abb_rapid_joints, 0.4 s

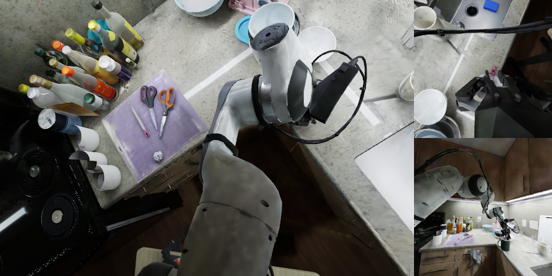R joints -28 39 11 -82 -33 111 -62, 621 -325 128, -23 -37 -90, -86 52 0, 32. Camera 450 -201 852, 14 26 -96, 3 -97 -26
MoveAbsJ [-27.5,38.6,10.5,-81.9,-33.2,111.2,-61.9], vmax, fine, tool0;
g_MoveTo 31.7;

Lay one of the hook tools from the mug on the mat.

g_MoveTo 0.0;
